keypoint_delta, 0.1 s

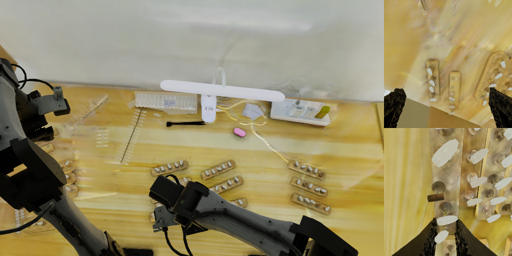R 10 810 75, 1 100 -1, -21 1 98, 21. L -422 745 322, 1 100 0, 46 0 -89, 93. Camera 854, 1 92 39, 100 -1 0

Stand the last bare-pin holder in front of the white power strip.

R504474498498501508502500493 L500500500502500496498499504
